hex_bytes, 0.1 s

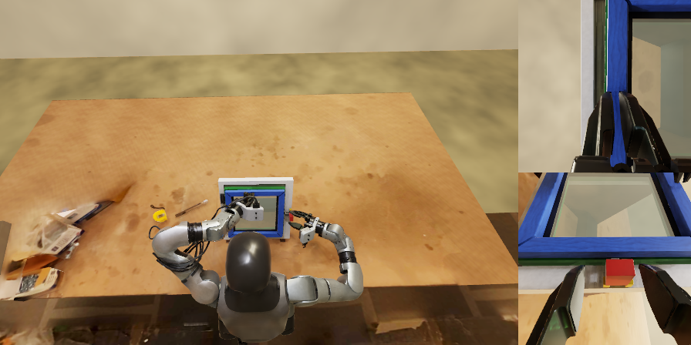R 132 874 355, -86 26 44, 0 -87 50, 49. L -23 773 401, 48 45 75, -1 86 -51, 7. Camera 1034, 0 84 55, 100 0 0

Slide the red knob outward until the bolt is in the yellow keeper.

8008008008008008006387E48068088007EE7FCEE1
